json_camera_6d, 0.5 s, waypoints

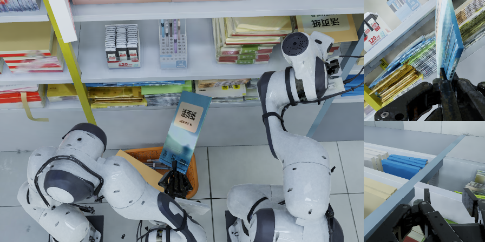R 445 -140 1447, 46 17 87, -88 25 41, 48. L -20 148 1535, 0 -91 42, 79 26 55, 7. Camera 1306, 0 -47 -89
{"right": {"position": [0.445, -0.140, 1.447], "rotation": [0.153, 0.952, -0.264, -0.876, 0.255, 0.410], "gripper": 0.048}, "left": {"position": [-0.020, 0.148, 1.535], "rotation": [0.613, -0.330, -0.717, 0.790, 0.262, 0.555], "gripper": 0.007}}

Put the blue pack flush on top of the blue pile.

{"right": {"position": [0.447, -0.159, 1.415], "rotation": [0.341, 0.912, -0.230, -0.617, 0.401, 0.677], "gripper": 0.048}, "left": {"position": [-0.056, 0.114, 1.533], "rotation": [0.933, -0.252, -0.259, 0.328, 0.294, 0.898], "gripper": 0.000}}
